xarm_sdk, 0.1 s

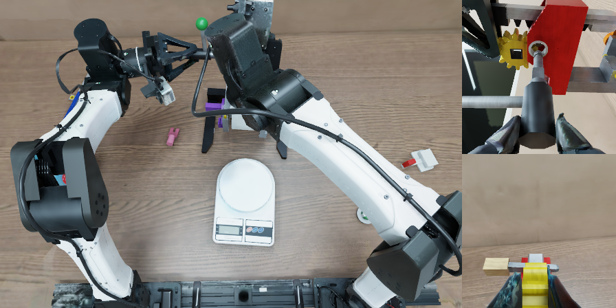R 474 -19 338, 92 -10 -38, -10 -99 1, 16. L 482 102 279, 16 -99 -1, -3 0 -100, 22. Camera 65 26 792, 35 0 -94, -3 -100 -1
right.set_servo_cartesian([474.2, -19.5, 337.9, 179.1, -67.7, -5.2])
right.set_gripper_position(152)
left.set_servo_cartesian([482.4, 102.4, 279.4, -90.5, -1.9, -170.8])
left.set_gripper_position(203)

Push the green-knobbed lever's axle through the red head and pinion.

right.set_servo_cartesian([473.1, -20.4, 339.4, 179.5, -67.9, -5.6])
right.set_gripper_position(122)
left.set_servo_cartesian([482.4, 102.4, 279.5, -90.5, -2.0, -170.8])
left.set_gripper_position(0)
